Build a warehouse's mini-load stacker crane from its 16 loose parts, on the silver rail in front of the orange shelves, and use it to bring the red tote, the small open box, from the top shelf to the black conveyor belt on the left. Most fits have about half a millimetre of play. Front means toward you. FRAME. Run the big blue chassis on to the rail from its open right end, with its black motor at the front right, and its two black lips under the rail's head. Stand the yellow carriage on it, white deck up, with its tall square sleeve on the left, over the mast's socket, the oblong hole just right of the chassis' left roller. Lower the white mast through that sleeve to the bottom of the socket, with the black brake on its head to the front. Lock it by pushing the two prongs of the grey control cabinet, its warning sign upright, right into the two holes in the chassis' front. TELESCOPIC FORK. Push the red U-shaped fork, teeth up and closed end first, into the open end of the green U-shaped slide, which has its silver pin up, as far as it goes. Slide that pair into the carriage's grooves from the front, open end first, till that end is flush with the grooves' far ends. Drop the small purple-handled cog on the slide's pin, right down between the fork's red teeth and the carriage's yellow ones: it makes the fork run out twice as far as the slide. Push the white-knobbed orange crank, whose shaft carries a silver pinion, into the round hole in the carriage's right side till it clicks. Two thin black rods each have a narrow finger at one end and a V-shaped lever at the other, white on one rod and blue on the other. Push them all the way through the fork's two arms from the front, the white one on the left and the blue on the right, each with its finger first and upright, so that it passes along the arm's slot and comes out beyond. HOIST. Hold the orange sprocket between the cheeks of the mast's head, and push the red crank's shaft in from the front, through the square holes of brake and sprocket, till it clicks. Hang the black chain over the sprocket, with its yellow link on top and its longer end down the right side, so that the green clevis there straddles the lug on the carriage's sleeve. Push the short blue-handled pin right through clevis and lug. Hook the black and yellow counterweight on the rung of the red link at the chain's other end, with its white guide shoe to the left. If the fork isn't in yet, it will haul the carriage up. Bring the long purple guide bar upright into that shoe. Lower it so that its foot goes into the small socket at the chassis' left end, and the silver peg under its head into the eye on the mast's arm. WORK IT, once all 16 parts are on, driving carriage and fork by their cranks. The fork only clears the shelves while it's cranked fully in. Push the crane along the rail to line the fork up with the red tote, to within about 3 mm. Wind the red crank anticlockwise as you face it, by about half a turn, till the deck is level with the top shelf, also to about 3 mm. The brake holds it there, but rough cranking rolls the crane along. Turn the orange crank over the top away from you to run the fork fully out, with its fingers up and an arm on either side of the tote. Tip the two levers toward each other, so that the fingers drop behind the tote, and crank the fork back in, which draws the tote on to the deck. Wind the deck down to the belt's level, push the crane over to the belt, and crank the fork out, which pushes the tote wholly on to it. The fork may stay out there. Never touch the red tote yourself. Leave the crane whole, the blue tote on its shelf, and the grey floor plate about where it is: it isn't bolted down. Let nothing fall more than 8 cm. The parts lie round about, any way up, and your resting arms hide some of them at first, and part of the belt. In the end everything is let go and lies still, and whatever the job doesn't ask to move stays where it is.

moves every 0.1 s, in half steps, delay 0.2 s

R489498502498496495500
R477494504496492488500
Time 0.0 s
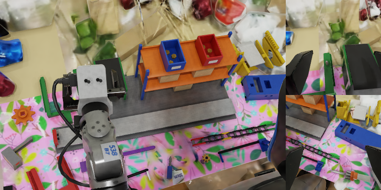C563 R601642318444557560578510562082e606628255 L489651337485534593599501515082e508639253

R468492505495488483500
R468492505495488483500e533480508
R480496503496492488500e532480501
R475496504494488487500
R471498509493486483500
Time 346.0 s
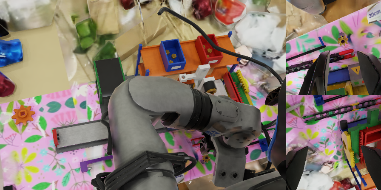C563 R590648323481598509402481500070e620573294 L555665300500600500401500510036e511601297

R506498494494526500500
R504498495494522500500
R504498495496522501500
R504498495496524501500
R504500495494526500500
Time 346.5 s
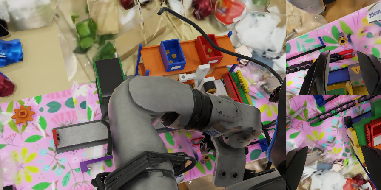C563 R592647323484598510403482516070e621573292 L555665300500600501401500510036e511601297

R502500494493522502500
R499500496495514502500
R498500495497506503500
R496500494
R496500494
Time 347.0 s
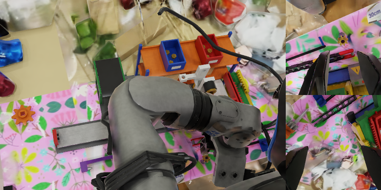C563 R594647323486598511406483529070e622573290 L555665300500600501401500510036e511601297

R496500494
R496500494
R495500496
R495502496
R496502494
R496502494
R494500494
R493500495
R496502494
R495502496
R495502496
R496500494
R496500494
R496502494
R495502496
R495502496
R496502494
R496500494
R496500494
R496502494
R495502496
R495502496 L497514501498502499500
R495502496 L496528501496504499500
R496500494 L495526502496504499500
R496500494 L493524502
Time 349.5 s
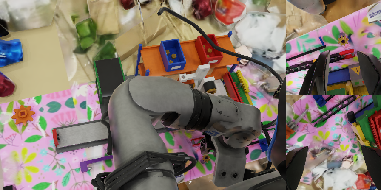C563 R594647322485598511406483530070e622573290 L555666300501600499401501511036e511602297

R496502494 L496524501
R495502496 L496520499
R495502496 L496518501
R496500494 L496520499
R496500494 L496522499
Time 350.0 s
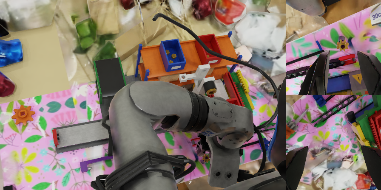C563 R594647322485598511406483530070e622573290 L554670301501600499401501511036e512604296

R496502494 L498520499
R495502496 L496518501
R495502496 L496516501
R496502494 L496516499
R496500494 L496512499
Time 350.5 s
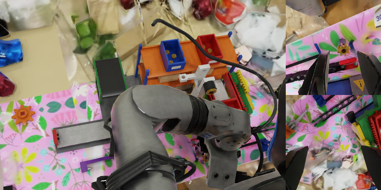C563 R594647322485598511406483530070e622573290 L554673301501600499401501511036e513606296

R496500494 L496508499
R496502494 L496506499
R495502496 L496506499
R495502496 L496506499
R495502496 L496506499
R496502494 L496506499
R496500494 L497506497
R496500494 L497506497
R496502494 L497504497
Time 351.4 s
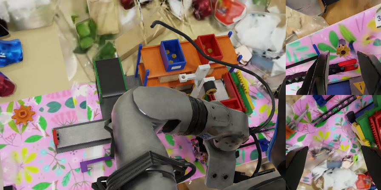C563 R594647322485598511406483530070e622573290 L554674301501600499401501511036e513606295

R495502496 L497504497
R495502496 L497504497
R496502494 L497504497
R496500494 L497504497
R496500494 L497504497
R495502496 L499504497
R495502496
R495502496
R496500494
R496500494
R496502494
R495502496
R495502496
R496502494
R496500494
R496502494 L500500500500500500471
R495502496 L500500500500500500471
R495502496 L500500500500500500484
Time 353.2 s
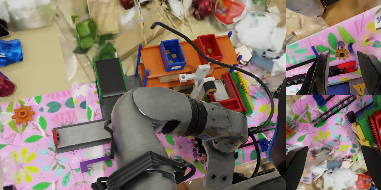C563 R594647322485598511406483530070e622573290 L554674301500600499401501511023e513607295

R496500494 L500500500500500500491
R496500494 L500500500500500500491
R496502494 L500500500500500500491
R495502496
R495502496
R495500496
R496500494
R496502494
R495502496
R495502496
R496500494
R496500494
R496502494
R495502496
R495502496
R495502496
R496500494
R496500494
R496502494
R495502496
R495502496
R496500494
R496500494
R496502494
R495502496
R495502496
R496502494
R496500494
R496502494 L500490500
R495502496 L500480500
R495502496 L503468499
R496500494 L504462499
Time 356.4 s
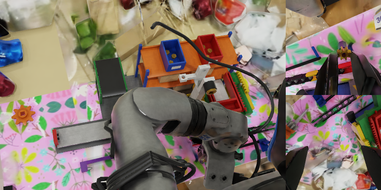C563 R594647322485598511406483530070e622573290 L554674300500600499401500513016e512606295

R496500494 L504462499
R495502496 L504462499
R495502496 L504472499
R495502496 L500474506503500492490
R496500494 L495472513509498486490
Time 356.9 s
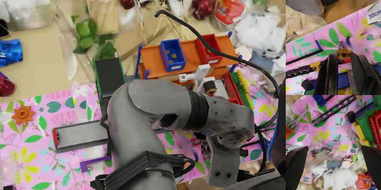C563 R594647322485598511406483530070e622573290 L554667300500600499401500513016e510602296

R496500494 L493468519513498481490
R496502494 L498470518516500480490
R495502496 L496468518516500478490
R495502496 L496466518518500475490
R496502494 L496466516520500475490
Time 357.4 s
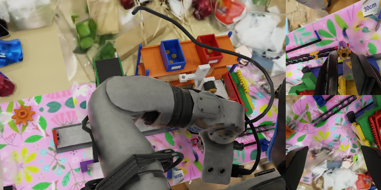C563 R594647322485598511406483530070e622573290 L551662303511599506401510511016e502600295

R496500494 L497466514520500473490
R496502494 L496468511521498471490
R496502494 L498470510518498475490
R495502496 L498468510520500473490
R496502494 L496466511524500470490
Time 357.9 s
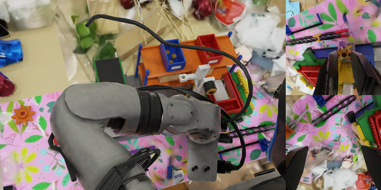C563 R594647322485598511406483530070e622573290 L548656306528594519404526510016e491598289

R496502494 L497472509520500475490
R496500494 L500470506520502473490
R495502496 L495468507524500470490
R495502496 L495474507519498477490
R487494502499492502500 L503476503516502480490
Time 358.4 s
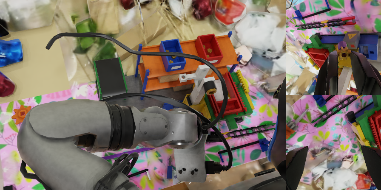C563 R594647322485598511406483530070e622573290 L545651308544584533410543513016e483598282

R480488508501486503500 L502478505515500482490
R474482512504480501500 L495480502516498480490
R476482513504480501500 L499480502516500480490
R472486507502480505500 L497478501515500482490
R470490502500478506500 L497480501515500482490
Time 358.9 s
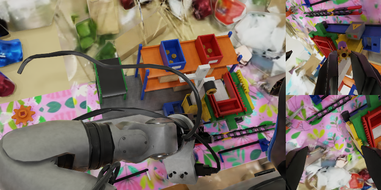C563 R590644324483598512404481522070e621573292 L543647309554573541417553516016e478598274

R462490499499476508500 L496480501516500480490
R464490500499478508500 L498482499516500480490
R463492497497480509460 L499482497515500482490
R463494495497480509460 L498484495513500481490
R462494493496480511472 L495484496513500481490
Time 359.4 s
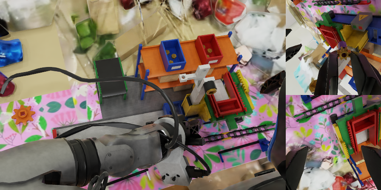C563 R584643325477597508403477507056e619572295 L542644309563561549424561521016e475599268

R462492493496480511492 L495484496515498482490
R472494494497486508500 L499488497511498487490
R473496492497488509500e497510508 L497488497510498489490
R467496490496486511500e497510509 L497488497511500487490
R459492489497482514500 L493488495512498485490
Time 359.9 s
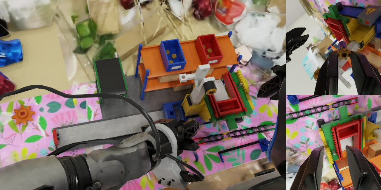C563 R578642323471596502404471495029e616572299 L541642308568549554431568526016e473600263

R456488493499480515500 L493488495512498483490
R467492490496486511500 L495490496511498487490
R471494487494488511500 L495490496511500487490
R469494485493488512500 L496490494512500485490
R464496483493486514500 L492492493512498485490
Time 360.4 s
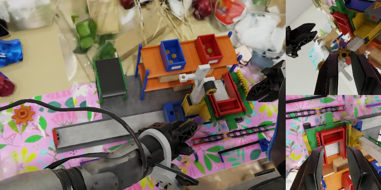C563 R571641321464593496408464485029e615573301 L539640308572537558438572531016e473602260

R464496483495484515500 L492490493512498485490
R469494487495488513500 L494490494509498486490
R469494485495488513500 L495492492509498486490
R468494482493488514500 L495492492512498485490
R465494479492488516500 L495492490512498485490
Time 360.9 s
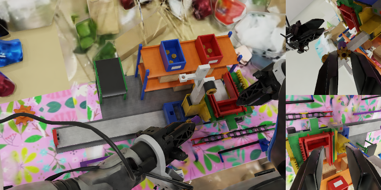C563 R564641318457589489413455478029e612574304 L538638307575524562446576535016e473603257

R464492481491488518500 L495492490512498483490
R472492483493490514500 L497492490509498486490
R472490483493490514500 L495492490511498487490
R469490480491490518500 L494492487512500485490
R466490477491490520500 L494494487512500483490
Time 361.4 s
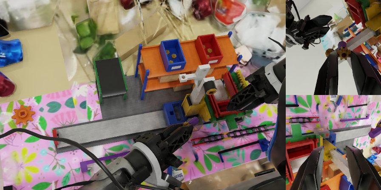C563 R559640315449584481420446473029e610575306 L537637305575511565453579541016e473607256

R467490480491490520500 L494494487512498483490
R475490487493494514500 L495494490509498488490
R475490487493494514500 L493494491509498488490
R476488485492494516500 L493494489509498486490
R475488482491494518500 L494496487510496484490
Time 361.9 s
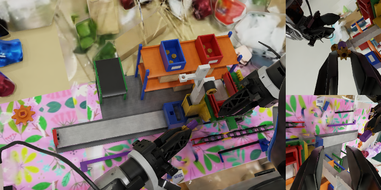C563 R554639312442577474428436471029e609577308 L536636303576498565462579548016e474610254

R476488485491496518500e501518503 L493494489509496486490
R476488485492496516500 L493494491509498488490
R481488489495496513500 L495496492505498491490
R480486491495496513500 L495500490506498489490
R483488489493498514500 L497500486506498489490
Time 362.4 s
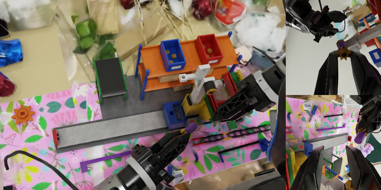C563 R550638309436569468436428473029e609579308 L535635301574486565468579553016e476613253

R483488489492498516500 L495502485506498489490
R484488492493498514500 L495500485506498489490
R484488492493498512500 L497500486506498489490
R484490492493498512500 L497500486505498491490
R484490490493500512500 L496502488505498491490
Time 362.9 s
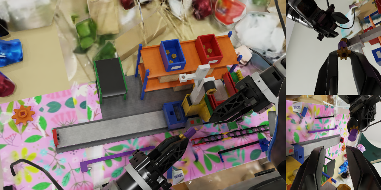C563 R547637307431563464443422475029e609580309 L534635298572477565474579556016e477616252

R486490493496500511500 L497502490505498493490
R488488493495500513500 L498502493
R486486491492500516500 L498500493
R486486491489500517500 L500500494
R484486492491502520500 L500500494
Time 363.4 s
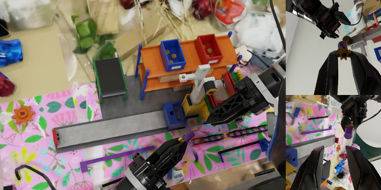C563 R546636305427556462448417478029e608582309 L534636297571472565477577559016e478618251

R485488495491502520500 L500500494
R487488495495502515500 L500500494
R489488496490504522500 L500500494
R489488496484508532500 L500500494
R492490497487508525500 L501498496
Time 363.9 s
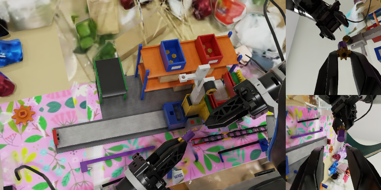C563 R544635304420545460458411484029e609584309 L533636297571472565476577559016e478618251

R493490502495504515500
R493490502499502508500
R494492500
R494494500
R494492498
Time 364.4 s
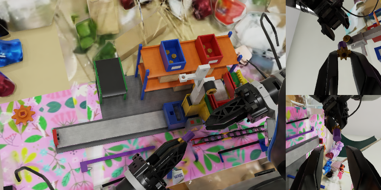C563 R544635304415535460467406489029e609587309 L533635297570472565477578559016e478618251

R494492498
R494494498
R494494498
R494492498
R494494498
R494492498
R494494498
R494494498
R494492498
R494494498
R494494498
R494492498
R494494498
R494492498
R496494499
R494492498
R494494498
R494494498
R496494499
R496494499
R496494499
R494494498
R494494498
R496494499
R496494499
R496494499
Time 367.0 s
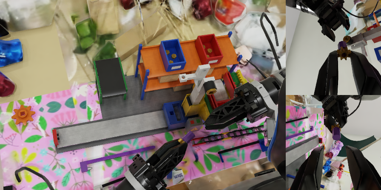C563 R543634304415534460467406489029e609587309 L534635297570472565477578558016e478618251

R496494499
R496494499
R496494499
R496494499
R496496499
R491498495
R486500491496498501500
R484500490
R486500493
R487500495
R485500495
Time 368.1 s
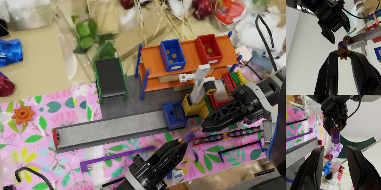C563 R542635303415534459467406489029e608588310 L534635297570472565477578558016e478618251

R488498493
R488498493
R488498493
R486498493
R489498494
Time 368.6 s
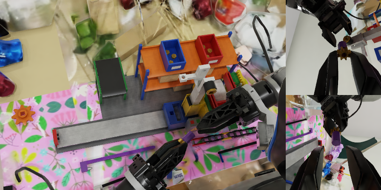C563 R540636302415534459467406489029e607589310 L534635297570472565477578558016e478618251

R489498494
R488500493
R486500493
R488498493
R489498494
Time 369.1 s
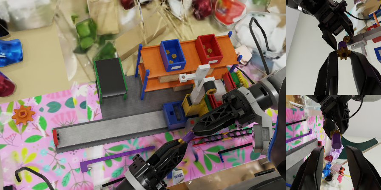C563 R538636301415534459467406489029e606590311 L534635297570472565477578558016e478618251

R489498494
R489498494
R489498494
R491496495
R493496495
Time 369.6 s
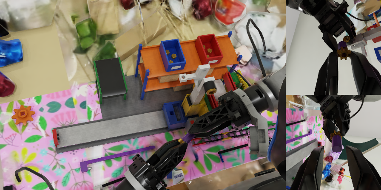C563 R537637300415534459467406489029e606590311 L534635297570472565477578558016e478618251

R495496496
R495496496
R495496496
R495496496
R495496496
R497496497
R497496497
R497496497
R496496499
R496496499
R498496499
hold
hold
R499498497
R498498499
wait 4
R499498497499498502471
R499498497500498500471
